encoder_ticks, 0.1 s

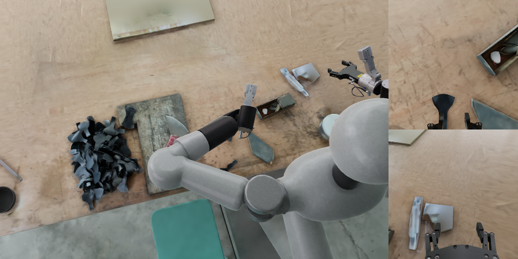R joints -8 23 22 -117 5 54 37, 461 -332 130, 80 22 -56, 26 -96 -1, 69. L joints -81 53 103 -120 -138 41 60, 320 149 60, 15 -8 -99, -46 -89 0, 41. Camera -23 440 1379, 28 -8 -96, -26 -97 0
1958,2309,2302,718,2110,2665,2473,69,1123,2653,3220,677,483,2513,2735,41

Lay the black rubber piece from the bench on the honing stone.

1958,2309,2302,718,2110,2665,2473,69,1142,2710,3222,679,520,2577,2697,45
